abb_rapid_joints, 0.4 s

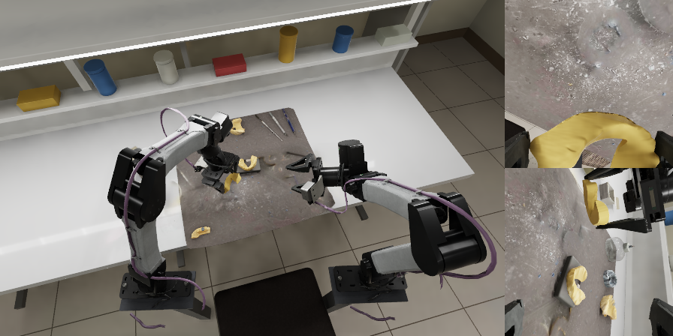R joints 13 81 34 5 -57 -106, 274 -103 161, 21 91 -37, 42 25 87, 76. L joints -27 112 86 -66 17 -88, 297 102 109, -15 -25 -96, 87 -49 -1, 73. Camera -146 23 908, 52 0 -85, -3 -100 -1
T_ROB_R: MoveAbsJ [12.6,80.5,33.9,4.8,-56.9,-106.3], vmax, fine, tool0;
T_ROB_R: g_MoveTo 75.9;
T_ROB_L: MoveAbsJ [-27.1,111.8,86.3,-66.0,16.8,-87.8], vmax, fine, tool0;
T_ROB_L: g_MoveTo 73.3;

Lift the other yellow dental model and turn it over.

T_ROB_R: MoveAbsJ [10.1,83.6,26.0,35.2,-72.0,-107.5], vmax, fine, tool0;
T_ROB_R: g_MoveTo 76.8;
T_ROB_L: MoveAbsJ [-26.5,114.5,89.6,-68.2,41.0,-85.1], vmax, fine, tool0;
T_ROB_L: g_MoveTo 58.0;
